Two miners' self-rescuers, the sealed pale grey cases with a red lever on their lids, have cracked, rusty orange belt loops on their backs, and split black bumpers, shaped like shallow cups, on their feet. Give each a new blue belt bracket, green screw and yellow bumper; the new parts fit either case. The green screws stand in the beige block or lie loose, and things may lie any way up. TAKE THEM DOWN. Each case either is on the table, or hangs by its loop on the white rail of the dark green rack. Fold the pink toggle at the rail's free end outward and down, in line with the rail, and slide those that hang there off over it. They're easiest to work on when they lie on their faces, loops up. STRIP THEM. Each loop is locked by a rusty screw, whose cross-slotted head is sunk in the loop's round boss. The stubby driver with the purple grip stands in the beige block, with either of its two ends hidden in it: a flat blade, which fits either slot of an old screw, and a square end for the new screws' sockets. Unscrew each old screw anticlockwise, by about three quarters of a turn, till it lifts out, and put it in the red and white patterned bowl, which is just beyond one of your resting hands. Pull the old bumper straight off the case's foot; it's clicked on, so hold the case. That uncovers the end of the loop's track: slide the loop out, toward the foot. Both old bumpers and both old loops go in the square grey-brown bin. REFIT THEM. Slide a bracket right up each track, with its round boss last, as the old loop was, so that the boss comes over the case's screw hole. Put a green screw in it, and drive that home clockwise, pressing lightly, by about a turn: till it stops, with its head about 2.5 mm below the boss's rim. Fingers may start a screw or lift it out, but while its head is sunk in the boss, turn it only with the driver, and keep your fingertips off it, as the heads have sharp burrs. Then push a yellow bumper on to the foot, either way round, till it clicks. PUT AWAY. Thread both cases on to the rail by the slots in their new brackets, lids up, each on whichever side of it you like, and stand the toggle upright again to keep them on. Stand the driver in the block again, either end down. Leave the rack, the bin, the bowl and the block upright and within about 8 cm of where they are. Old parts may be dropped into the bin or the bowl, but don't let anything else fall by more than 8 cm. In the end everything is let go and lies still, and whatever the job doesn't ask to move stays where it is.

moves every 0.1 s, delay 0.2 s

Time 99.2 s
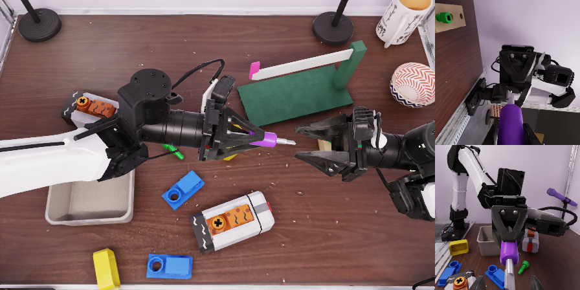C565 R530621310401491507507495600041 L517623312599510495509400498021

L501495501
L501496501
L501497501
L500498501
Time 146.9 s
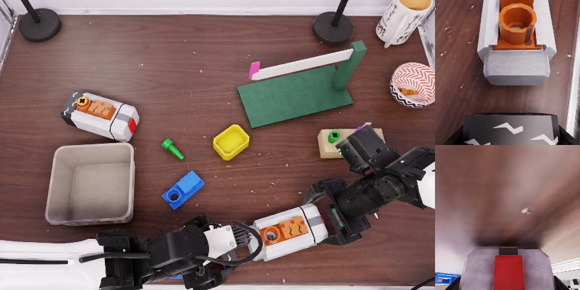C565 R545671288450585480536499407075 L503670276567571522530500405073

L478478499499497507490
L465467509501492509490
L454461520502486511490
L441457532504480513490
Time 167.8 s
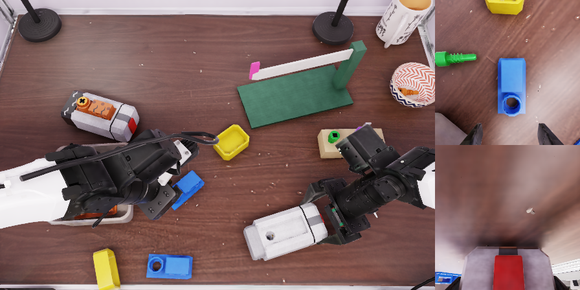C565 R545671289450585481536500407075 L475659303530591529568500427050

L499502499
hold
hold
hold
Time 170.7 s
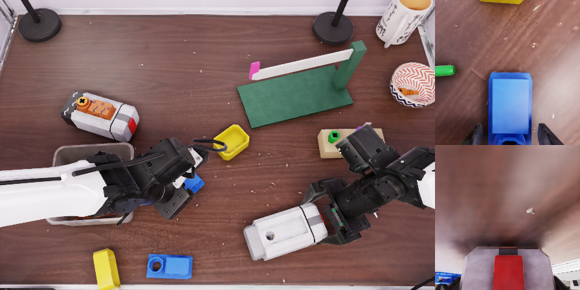C565 R545671289450585481536500407075 L479674306530591528569499428050

L502498501
L502498501
hold
hold
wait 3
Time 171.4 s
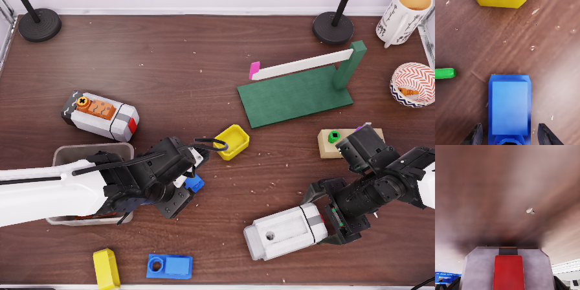C565 R545671289450585481536500407075 L479674307530591528569500427050

L500500500500500500460
L500500500500500500460
L500500500500500500464
L500500500500500500472
L500500500500500500472
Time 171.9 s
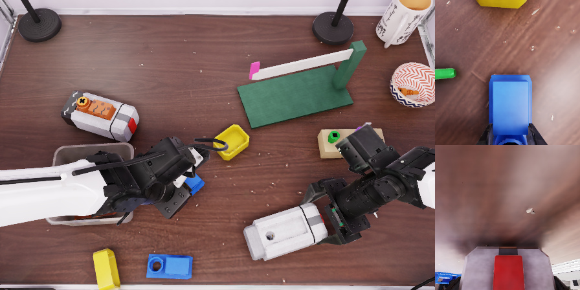C565 R545671289450585481536500407075 L479674307530591528569500427029

L500500500500500500472
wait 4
L496497497498500502490
L492494494497500504490
L490480490496501505490
L488467485495502507490
L496445481497505505490
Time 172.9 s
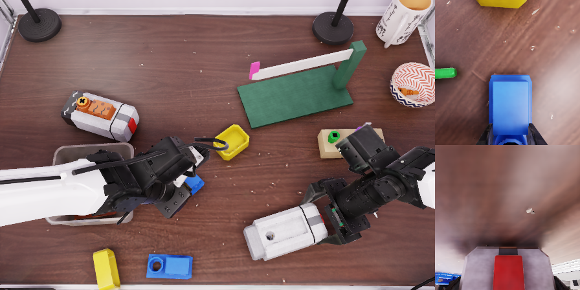C565 R545671289450585481536500407075 L479673306528592527569500427029

L504428479498507502490
L521435466499514500490
L532450453499519500490
L542476438498525502490
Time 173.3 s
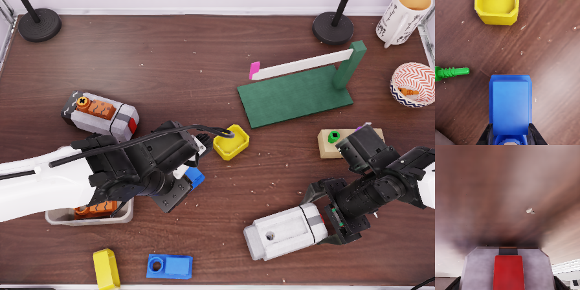C565 R545671289450585481536500407075 L483654305531591527566500425029

L548492431497528503490
L549510435497526503490
L546524441497524504490
L528531461498515504490
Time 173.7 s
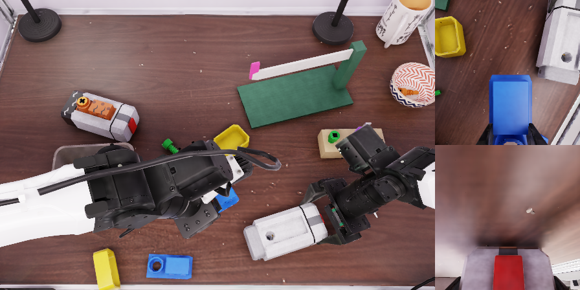C565 R545671289450585481536500407075 L500645287540590519544500410029

L517529479499508501490
L507522492499504500490
L502520494
L497522492498502502490
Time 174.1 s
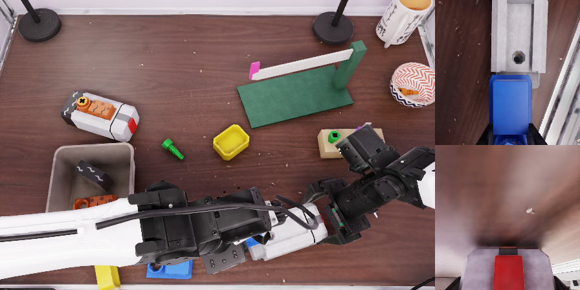C565 R545671289450585481536500407075 L508653278539591513533500405029

L494523490498502504490
L494519490498502504490
L495515491498502503490
L495513491498502503490
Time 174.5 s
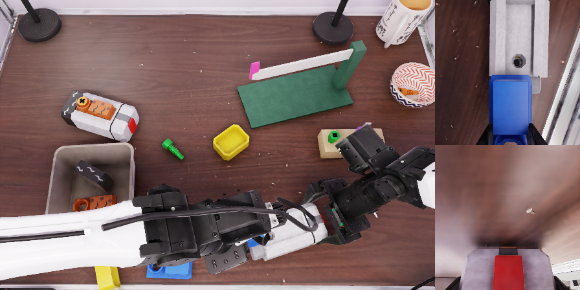C565 R545671289450585481536500407075 L508656278539591513532500405029

L495513491498502503490
L495512491498502503490
L495512491498502503490
L495511492498502503490
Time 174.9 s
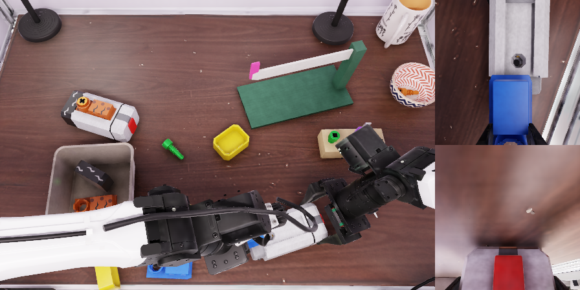C565 R545671289450585481536500407075 L508656278539591513532500405029

L497508494
L499503497
hold
hold
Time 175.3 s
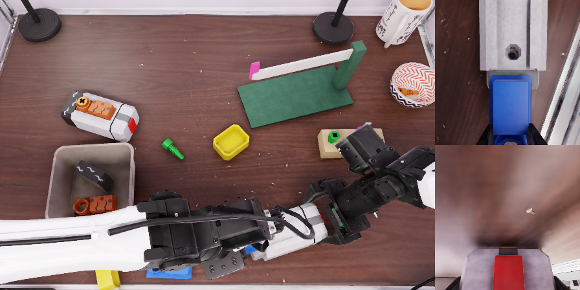C565 R545671289450585481536500407075 L506659276536592511531499405029

hold
L500500500
hold
L501502500
L502503500
L504504500
L505505501
L507504502
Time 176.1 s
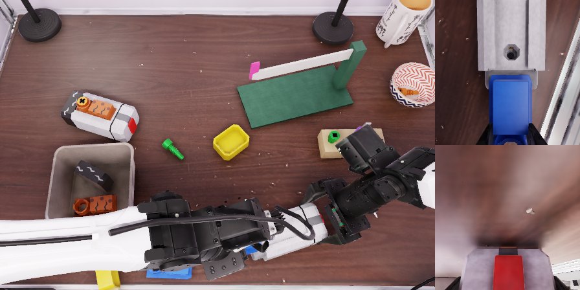C565 R545671289450585481536500407075 L507659276537592511530499405029

L509501503
L511501505
L511501506
L510501506
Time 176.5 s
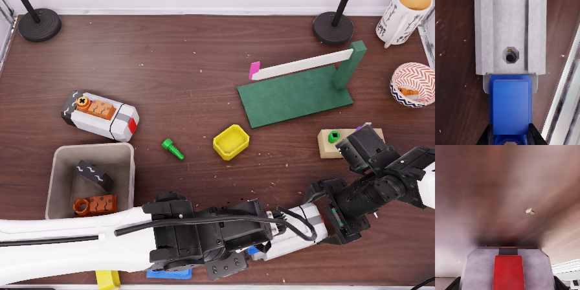C565 R545671289450585481536500407075 L508660276537592511530499405029

L508501506
L505501505
L503501504500499501490
L501501504
